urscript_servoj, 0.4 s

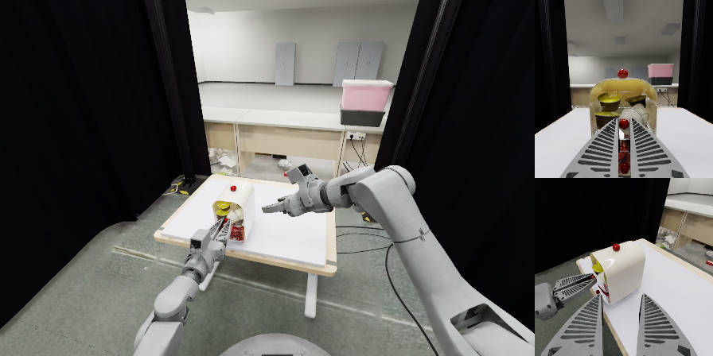R joints -51 -17 -18 -123 9 -78 27, 468 7 242, 60 54 -59, 67 -74 0, 64. L joints 80 7 2 -83 -6 -15 -12, 505 183 135, 97 -23 -4, -23 -97 0, 16. Base. Camera -119 27 684, 87 0 -50, 0 -100 0
servoj([-0.8852, -0.2970, -0.3192, -2.1455, 0.1540, -1.3551, 0.4726]) # right
rq_move(119) # right
servoj([1.3890, 0.1215, 0.0338, -1.4502, -0.1093, -0.2552, -0.2065]) # left
rq_move(220) # left
set_base([0.000, 0.000, 0.0000])

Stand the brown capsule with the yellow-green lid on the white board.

servoj([-0.8447, -0.2748, -0.3995, -2.1269, 0.1567, -1.3776, 0.4180]) # right
rq_move(116) # right
servoj([1.4337, 0.1273, 0.0265, -1.4943, -0.1113, -0.2550, -0.2072]) # left
rq_move(228) # left
set_base([0.000, 0.000, -0.0001])
